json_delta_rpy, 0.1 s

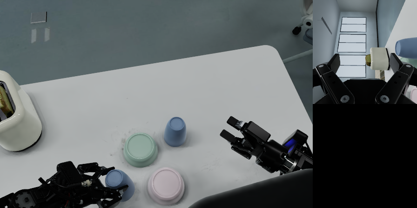R 352 -185 213, 76 65 1, 1 0 -100, 87. L 294 123 124, 26 -72 -64, -89 -43 12, 64. Camera 87 60 914, 46 -10 -88, -21 -98 0

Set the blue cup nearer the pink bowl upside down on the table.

{"left": {"position": {"x": -1.7, "y": 1.2, "z": -11.7}, "rotation": {"roll": 1.7, "pitch": -1.5, "yaw": -1.5}, "grip": 0.27}}
